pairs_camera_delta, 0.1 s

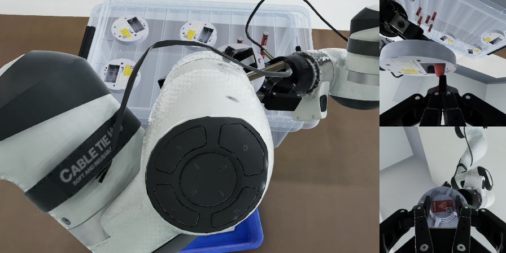R 69 -64 562, -77 18 -61, 56 65 -52, 45. L 25 -92 521, 4 -35 93, -94 30 16, 0. Camera 910, -1 -50 -87

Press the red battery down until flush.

R: position x=-1 y=+0 z=+0 rotation rx=+0.0 ry=+0.0 rz=-0.1 grip=-40 | L: position x=+7 y=+4 z=+12 rotation rx=-0.4 ry=+0.4 rz=+0.8 grip=+1
